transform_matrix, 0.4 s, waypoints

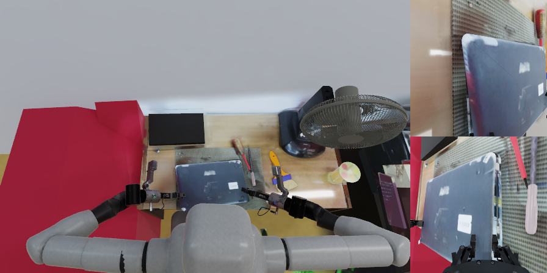R 255 -180 51, 40 68 -61, 9 -70 -71, 25. L 229 135 40, 9 -69 -72, 7 -72 69, 24. Camera 50 43 1223, 38 -3 -92, -2 -100 2
right matrix: 0.912 0.089 0.400 0.255 -0.230 -0.695 0.681 -0.180 0.339 -0.713 -0.614 0.051; gripper: 0.025
left matrix: 0.993 0.075 0.089 0.229 0.116 -0.716 -0.689 0.135 0.012 0.694 -0.720 0.040; gripper: 0.024

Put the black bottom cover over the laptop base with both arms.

right matrix: 0.913 0.089 0.399 0.255 -0.230 -0.696 0.681 -0.193 0.338 -0.713 -0.614 0.052; gripper: 0.038
left matrix: 0.993 0.075 0.089 0.227 0.116 -0.715 -0.689 0.146 0.012 0.695 -0.719 0.042; gripper: 0.036
